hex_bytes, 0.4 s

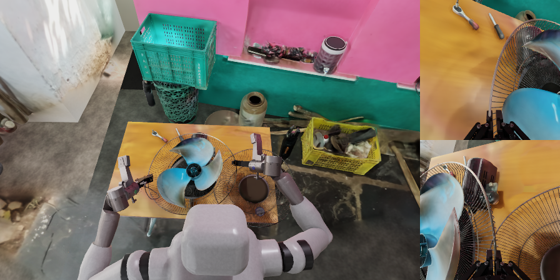R 102 1108 548, -55 73 41, 83 55 12, 3. L -304 1120 487, 28 69 67, 91 -40 3, 5. Camera 1318, -1 85 52, 100 1 0

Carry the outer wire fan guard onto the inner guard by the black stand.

7B4BCD5007968A78D8FFF745C0A9E475579A8C4FFF
